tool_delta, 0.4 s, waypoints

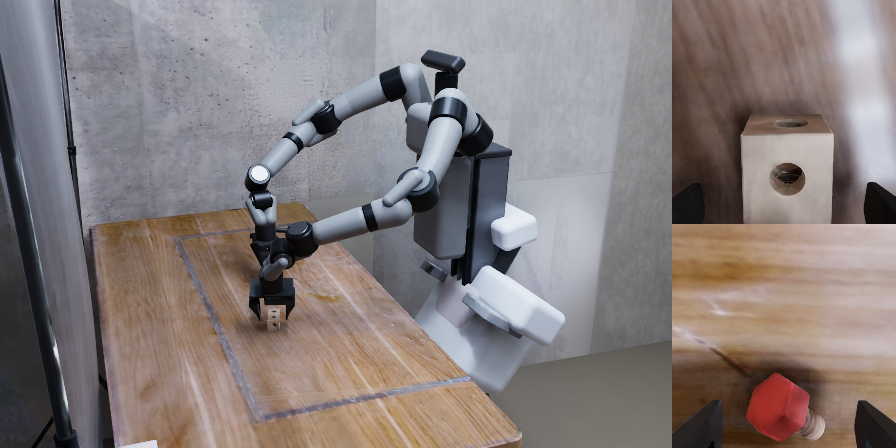R -190 801 1839, 2 100 0, 39 -1 -92, 51. L -153 808 1568, -1 96 26, 100 0 6, 61. Camera 836, 0 34 94, 100 0 0

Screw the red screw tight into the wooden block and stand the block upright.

R497496496500499573501 L500501507500500500501
